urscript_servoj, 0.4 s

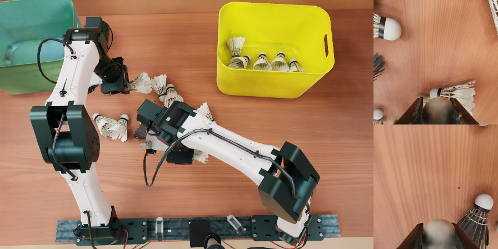R joints 55 112 91 -72 0 -30, 208 41 108, -2 -4 -100, 99 -10 -2, 21. L joints 0 124 107 -74 14 -94, 413 211 105, -2 -25 -97, 100 7 -4, 21. Camera 23 26 908, 32 0 -95, -2 -100 -1
servoj([0.9636, 1.9541, 1.5865, -1.2508, 0.0076, -0.5210]) # right
rq_move(195) # right
servoj([-0.0047, 2.1661, 1.8616, -1.2987, 0.2410, -1.6338]) # left
rq_move(196) # left

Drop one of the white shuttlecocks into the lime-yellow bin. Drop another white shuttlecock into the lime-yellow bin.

servoj([0.9619, 1.9477, 1.6064, -1.2632, 0.0072, -0.5140]) # right
rq_move(198) # right
servoj([-0.0047, 2.1435, 1.8710, -1.3011, 0.2410, -1.6338]) # left
rq_move(201) # left
